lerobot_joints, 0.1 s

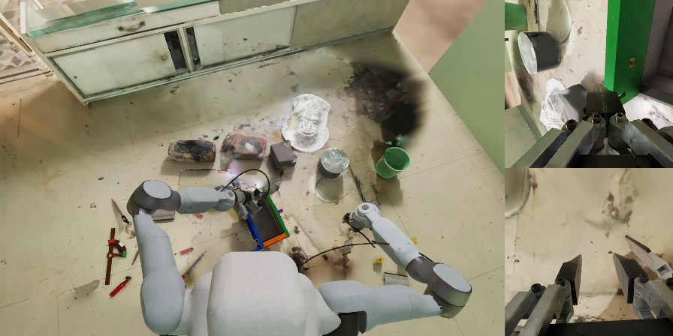R joints -40 15 -28 93 147 -11 52, 340 -469 156, 7 -6 -100, -81 -59 -2, 35. L joints -13 -67 101 -81 9 3 -5, 492 -78 179, 32 -67 -67, -28 61 -74, 0. Camera 46 15 1509, 41 -2 -91, 0 -100 2
{"right_j1.pos": -39.9, "right_j2.pos": 15.5, "right_j3.pos": -28.5, "right_j4.pos": 92.7, "right_j5.pos": 147.0, "right_j6.pos": -11.0, "right_j7.pos": 51.9, "right_grip.pos": 34, "left_j1.pos": -12.7, "left_j2.pos": -66.9, "left_j3.pos": 101.4, "left_j4.pos": -80.7, "left_j5.pos": 8.8, "left_j6.pos": 3.1, "left_j7.pos": -5.2, "left_grip.pos": 0}

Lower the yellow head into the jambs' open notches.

{"right_j1.pos": -41.9, "right_j2.pos": 12.6, "right_j3.pos": -29.4, "right_j4.pos": 90.5, "right_j5.pos": 145.4, "right_j6.pos": -13.5, "right_j7.pos": 46.5, "right_grip.pos": 35, "left_j1.pos": -12.7, "left_j2.pos": -66.9, "left_j3.pos": 101.4, "left_j4.pos": -80.7, "left_j5.pos": 8.8, "left_j6.pos": 3.1, "left_j7.pos": -5.2, "left_grip.pos": 0}
